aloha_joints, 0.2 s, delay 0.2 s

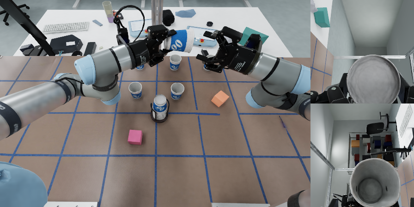R joints 72 -70 108 -222 -12 93, 606 -150 426, 49 87 0, -1 0 -100, 87. L joints -98 -114 -99 30 41 -86, 634 -55 424, 55 -83 -5, 1 -5 100, 62. Camera 201 0 734, 49 0 -87, 1 -100 0
[-1.718, -1.998, -1.733, 0.525, 0.721, -1.494, 0.71, 1.258, -1.218, 1.885, -3.881, -0.207, 1.630, 0.99]

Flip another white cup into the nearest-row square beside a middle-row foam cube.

[-1.687, -2.015, -1.736, 0.613, 0.639, -1.568, 0.70, 1.258, -1.218, 1.885, -3.881, -0.207, 1.630, 1.00]
